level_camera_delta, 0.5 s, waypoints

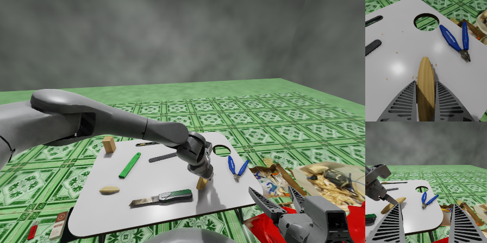R 287 438 305, 0 34 94, 100 -3 1, 119. L 107 589 487, 24 88 40, 86 -1 -50, 45. Base. Camera 634, 0 50 87, 100 0 0

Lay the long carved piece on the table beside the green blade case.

R500500500500500500499 L500478501500500500494 B500500500
